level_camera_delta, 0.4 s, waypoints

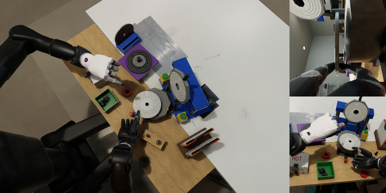R -35 823 169, 39 -2 92, -2 100 2, 5, tips -19 91 179, -20 119 188, -27 87 128, -44 92 126, -64 97 121. L -93 674 237, 79 47 -40, 30 -86 -42, 22, tips -2 104 163, -4 151 168, 13 111 115, 30 104 112, 46 110 111. Camera 917, -1 96 27, 100 1 0

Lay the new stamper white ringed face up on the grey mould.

R503508503497502499495t500500500i500500500 L500501501500500501506t500500500i500499500
